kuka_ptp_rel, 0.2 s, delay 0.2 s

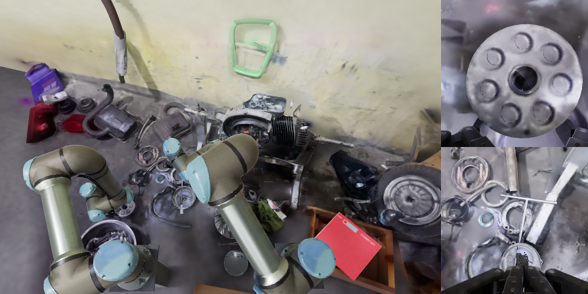R joints 126 -35 92 -159 -92 -153, 501 214 329, 19 9 -98, 18 -98 -5, 0. L joints 116 -4 99 -181 -99 -63, 378 604 26, 0 -17 -99, -100 -2 1, 81. Camera -114 -8 1547, 52 -1 -85, -1 -100 0

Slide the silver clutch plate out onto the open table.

R: PTP_REL {A1 2.03, A2 10.35, A3 -8.89, A4 -6.82, A5 5.56, A6 -11.01}
R: GRIP(0.0)
L: GRIP(80.2)
